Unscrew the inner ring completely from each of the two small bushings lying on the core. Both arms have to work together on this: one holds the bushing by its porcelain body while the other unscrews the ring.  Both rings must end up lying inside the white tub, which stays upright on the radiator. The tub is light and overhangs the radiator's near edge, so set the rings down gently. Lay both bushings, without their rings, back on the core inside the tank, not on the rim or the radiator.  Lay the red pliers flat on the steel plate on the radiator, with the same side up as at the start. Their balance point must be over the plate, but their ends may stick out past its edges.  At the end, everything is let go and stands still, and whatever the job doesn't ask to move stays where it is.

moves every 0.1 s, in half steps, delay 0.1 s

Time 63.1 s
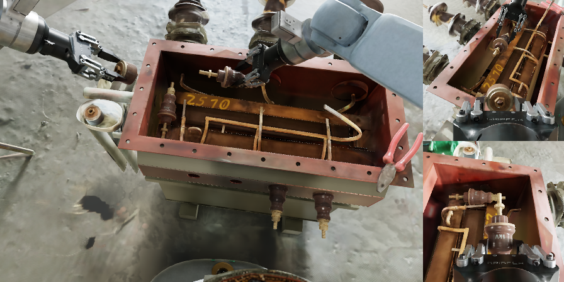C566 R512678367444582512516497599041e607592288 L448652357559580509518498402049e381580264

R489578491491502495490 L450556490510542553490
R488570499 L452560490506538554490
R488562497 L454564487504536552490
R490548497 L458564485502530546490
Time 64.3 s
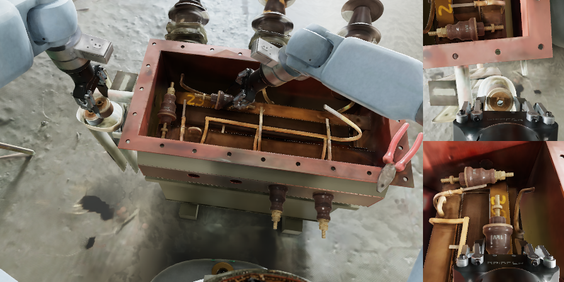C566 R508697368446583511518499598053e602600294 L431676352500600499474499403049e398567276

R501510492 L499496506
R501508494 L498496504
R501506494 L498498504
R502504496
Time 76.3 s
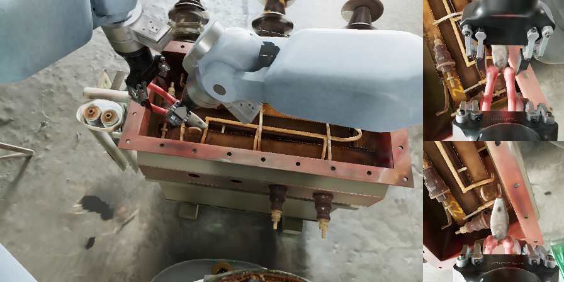C566 R477659338461589525446499416051e581556282 L469659344511599492445500416058e426548276

hold
hold
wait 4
R500500500502500502520
R500500500500500502520
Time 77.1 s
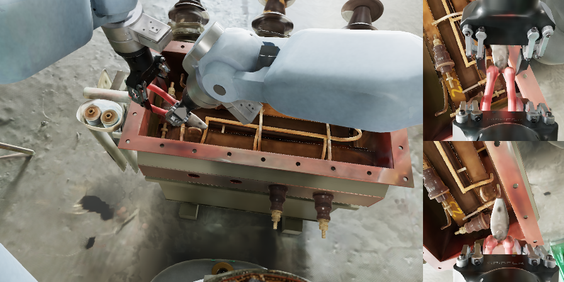C566 R477660338460588525446499416052e581556282 L469660344512599492445499416058e425548276

R500500500500500500518
R503506496498500498506 L501496506
R501506494 L501496506
R502504496 L500496504
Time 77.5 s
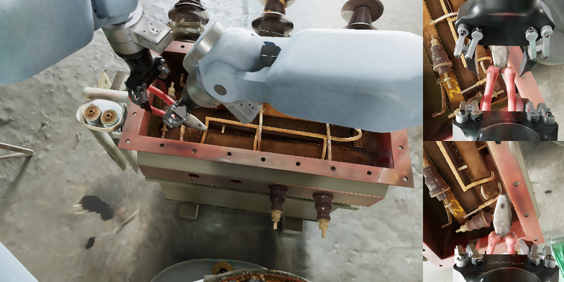C566 R477659339460588525446500416069e582556282 L469660344511599491445499416058e425548276

R502504498 L500498502
R509486493
R515470488
R522442485500500500512e514458450
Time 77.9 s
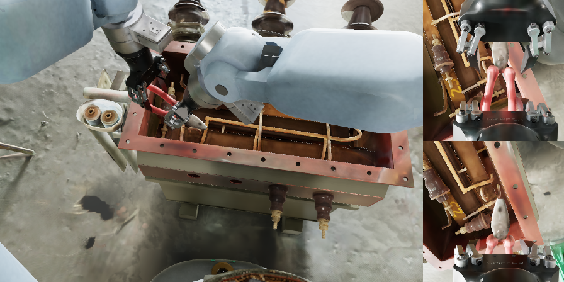C566 R479657337461588525446499416069e583554278 L469660344511599492445499416058e425548276

R528426481500500500512e514446434
R534420484504502500524
R534424484502502502518
R524444483500500502519 L487494512
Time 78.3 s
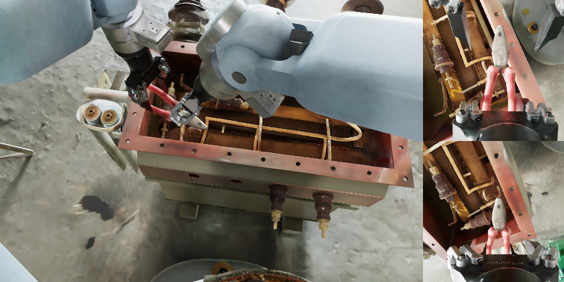C566 R485643333461589525445499416093e585546268 L469660344512599492445499416058e425548276

R515458490502500500510e490462447 L475488523502500500490
R507482493500498500506e466456452 L451482544506496497490
R504492503 L438476554505494495490
R507500505 L420476570505490493490
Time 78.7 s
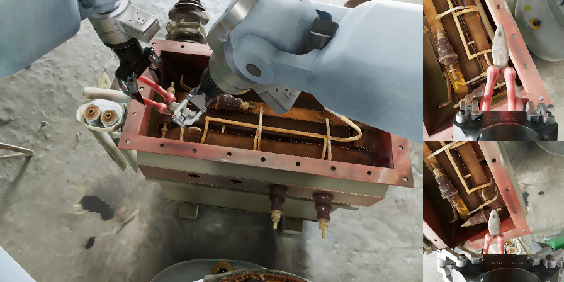C566 R487638331460588524446499416103e585541260 L461656351513599494446502416058e422550277

Re473480479 L413476581507488493490
Re467474474 L406492586509484495490
R502498504 L406504586507482495490
L407528582506480497490
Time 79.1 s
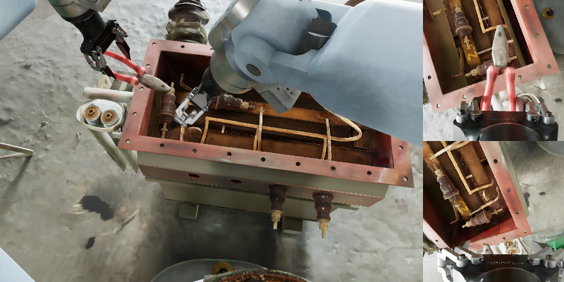C566 R487638332460588525446499416103e581538257 L444654367518598501454509412058e416557280

L409542579506476499490
Re469480478 L416556575504478502490
Re465478474 L418562572502478502490
R504498503 L429560563502482502490
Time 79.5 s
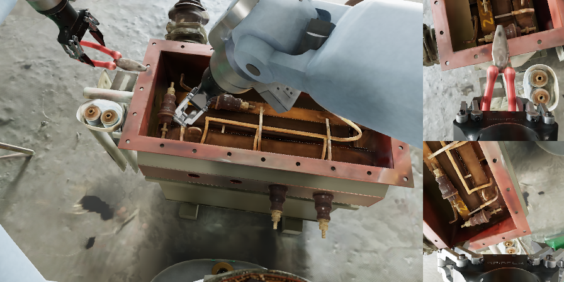C566 R487637332460588525446499416103e579537256 L427664382517598506468512406058e414567289

R500500502 L436554554502486504490
L456538540500490502490
L471528530500494502490
Re482490486 L490512517
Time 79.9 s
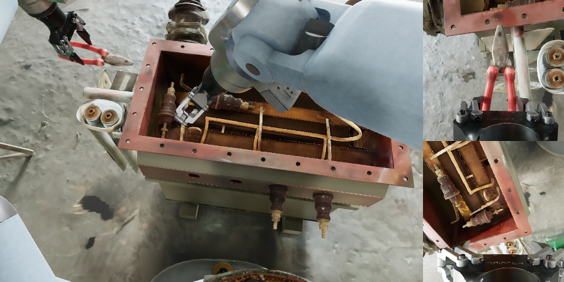C566 R487637332460588525446499416103e577536255 L416672389515599508475512404058e415577295

Re484490488 L501504508
L504498503
L504500503
L504500502
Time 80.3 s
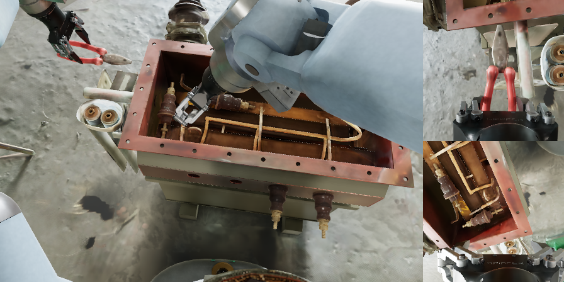C566 R487637332460588525446499416103e576535254 L416673390515599508475512404058e415578296

L504500502
L504500502
hold
hold
hold
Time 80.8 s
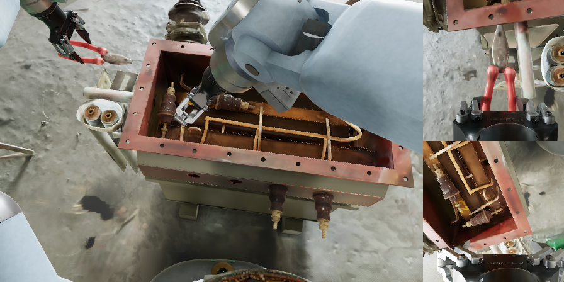C566 R487637332460588525446499416103e576535253 L417673390515599508475512404058e415579297

hold
L500520500
L500538500500500498490
L498562496
L496572497498498498490
L507566493
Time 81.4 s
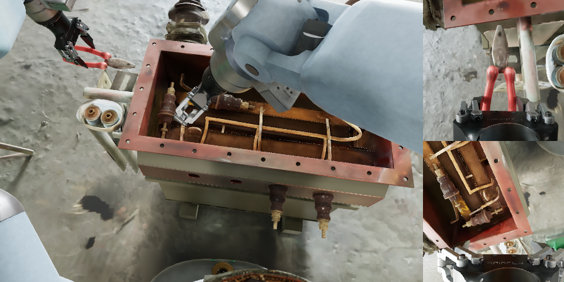C566 R487637332460588525446499416103e576535253 L417682391516598509475513404058e415582298

L517554492
L533538492
L543530489
L539530489
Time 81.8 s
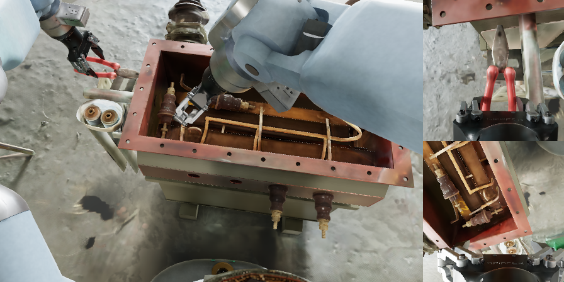C566 R487637332460588525446499416103e576535253 L423691390517598509476512404058e416584300

L527530493
L511528495
L501526494
L498514496
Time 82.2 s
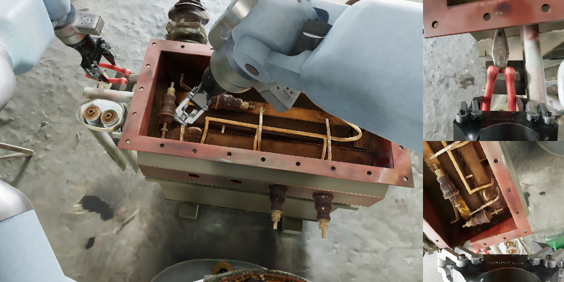C566 R487637332460588525446499416103e576535253 L427695389517598508476512404058e417585300

L498506498
L496502498500500500514
L496502498500500500508
L498500498500500500507
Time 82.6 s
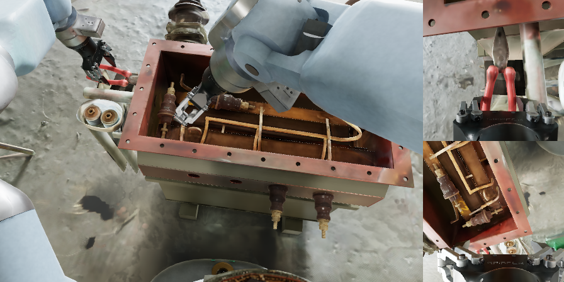C566 R487637332460588525446499416103e576535253 L427697389517598508476512404065e417585301

hold
hold
L498502498
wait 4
L498484498
L496468498
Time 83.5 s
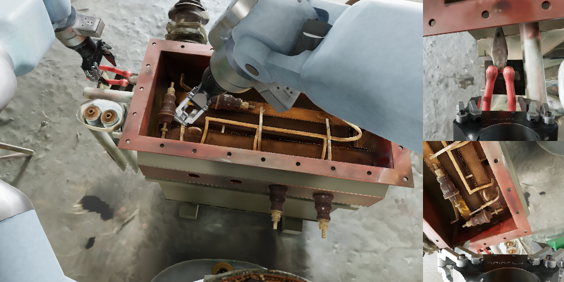C566 R487637332460588525446499416103e576535253 L427696389517598508476512404065e417584300

L494438501
L494422499
L496412500502500500518
L496414500500500500518
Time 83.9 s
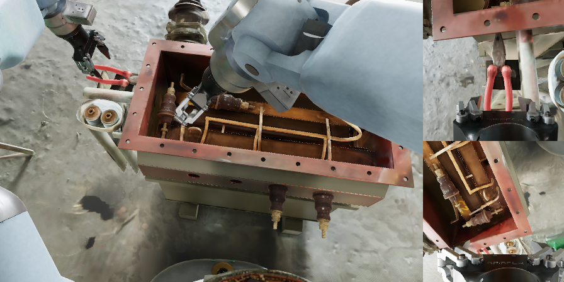C566 R487637332460588525446499416103e576535253 L425682388516598508476512404070e416579297

L498422500500500498528
L498428504502500500518
L498446502502500500518
L500460502502500500509
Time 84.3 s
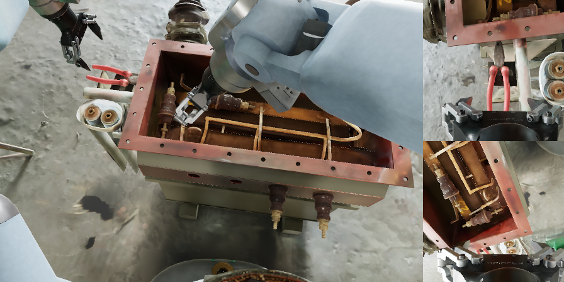C566 R487637332460588525446499416103e576535253 L424669388516598508476511404099e416574295

L502480502502500500505
L504490502
hold
hold
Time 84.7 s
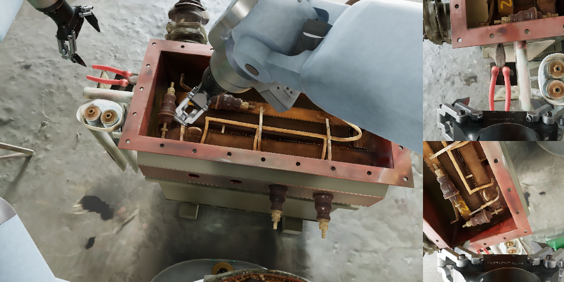C566 R487637332460588525446499416103e576535253 L424667388516598508476512404103e416573294

hold
hold
hold
hold
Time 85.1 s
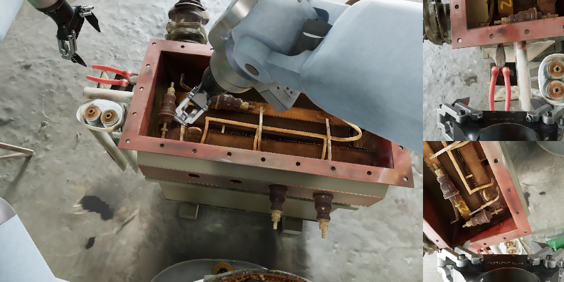C566 R487637332460588525446499416103e576535253 L424667388516598508476512404103e416573294

hold
hold
hold
hold
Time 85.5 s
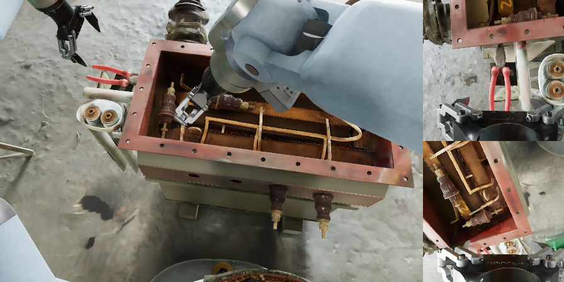C566 R487637332460588525446499416103e576535253 L424667388516598508476512404103e416573294

hold
hold
hold
hold
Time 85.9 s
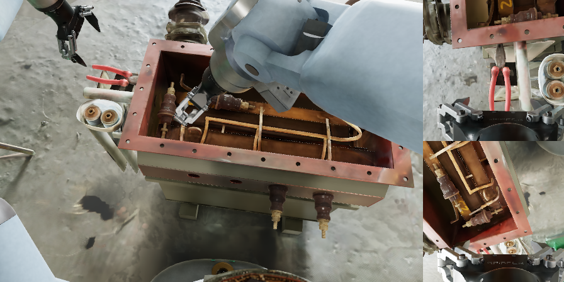C566 R487637332460588525446499416103e576535253 L424667388516598508476512404103e416573294

done
